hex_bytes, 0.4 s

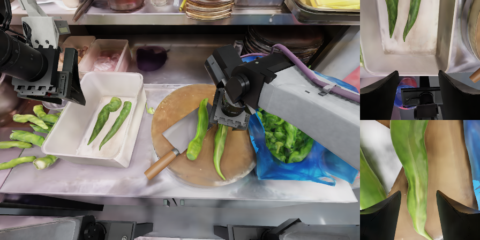R 130 419 248, 15 91 39, 95 -3 -31, 50. L -265 274 237, 5 90 44, 100 -2 -8, 56. Camera 564, -2 84 53, 100 2 0

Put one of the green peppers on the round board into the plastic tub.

945B4049F88185E72F6C1772DAD9A97A58608A15B4
